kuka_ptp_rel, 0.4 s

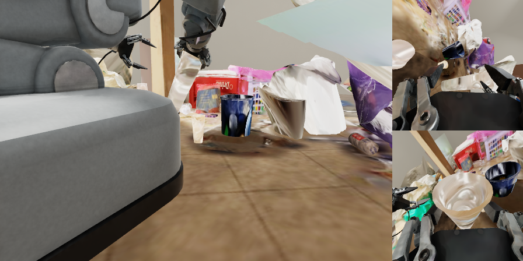R joints -105 55 20 128 45 -14 -3, 318 -76 329, 71 57 -42, 37 -80 -46, 84. L joints 66 -10 30 -127 -112 -23 8, 330 116 346, 70 -61 -38, 0 -53 85, 93. Camera -476 -579 323, 83 50 -25, 52 -85 0

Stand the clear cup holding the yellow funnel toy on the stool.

R: PTP_REL {A1 1.24, A2 5.37, A3 1.99, A4 -4.53, A5 10.88, A6 3.58, A7 -6.11}
R: GRIP(83.0)
L: PTP_REL {A1 4.16, A2 -6.88, A3 -5.75, A4 6.42, A5 -9.53, A6 8.48, A7 10.48}
L: GRIP(93.3)
